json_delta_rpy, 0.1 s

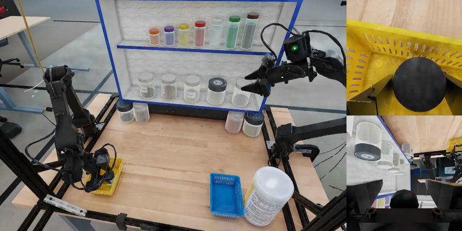R 58 -252 349, 23 83 -50, -96 27 0, 80. L -225 256 36, 12 -48 -87, -97 -25 1, 47. Camera -604 -89 740, 74 14 -66, 16 -99 -2

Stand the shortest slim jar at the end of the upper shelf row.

{"left": {"position": {"x": -0.8, "y": 0.0, "z": 5.6}, "grip": 0.34}}
